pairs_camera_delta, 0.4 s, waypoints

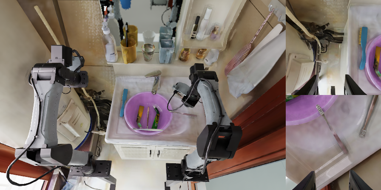R 240 39 789, 2 43 90, 59 -73 34, 39. L -280 -63 692, -1 2 100, 100 -2 1, 32. Camera 873, -1 -57 -82

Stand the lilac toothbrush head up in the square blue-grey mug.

R: position x=-16 y=+13 z=+60 rotation rx=-8.4 ry=-5.4 rz=-19.1 grip=-1 | L: position x=-22 y=+43 z=+2 rotation rx=-6.3 ry=+1.7 rz=+2.9 grip=+1
